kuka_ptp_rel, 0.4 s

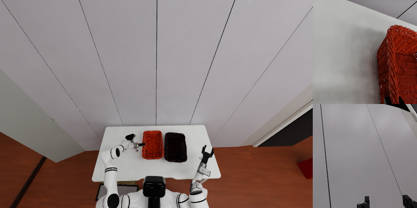R joints 21 120 -54 2 5 -93 19, 401 -484 230, 79 -44 42, -38 -90 -22, 62. L joints -79 -84 31 -55 128 20 -129, 509 112 68, 42 -42 -80, 3 -88 48, 13. Camera -58 -9 1330, 67 -1 -74, 0 -100 1

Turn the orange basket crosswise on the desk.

L: PTP_REL {A1 -1.65, A2 3.26, A3 0.71, A4 -2.96, A5 0.36, A6 0.78, A7 -0.41}
L: GRIP(0.4)
